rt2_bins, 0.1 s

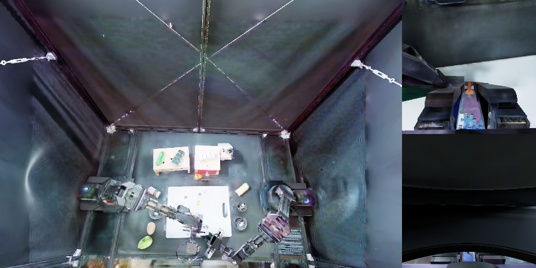R -189 -23 20, 53 78 -34, -83 56 -1, 0. L -184 12 29, -16 2 -99, 9 100 0, 11. Camera -205 19 1252, 44 -2 -90, 2 -100 4

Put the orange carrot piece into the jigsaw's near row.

0 128 128 128 128 128 128 255 128 128 127 129 128 128 233
